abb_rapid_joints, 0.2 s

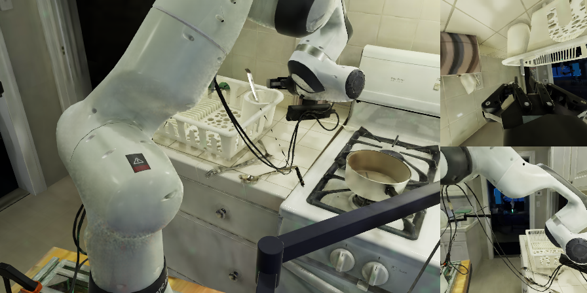R joints -39 38 24 -101 86 132 -127, 751 -83 174, 68 65 -33, -66 75 12, 33. Camera -368 -266 628, 81 26 -52, 30 -95 0
MoveAbsJ [-39.3,37.9,23.5,-100.6,85.9,132.0,-126.5], vmax, fine, tool0;
g_MoveTo 33.4;

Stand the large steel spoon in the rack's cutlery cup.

MoveAbsJ [-37.9,27.9,21.3,-110.7,83.0,139.2,-111.9], vmax, fine, tool0;
g_MoveTo 32.5;
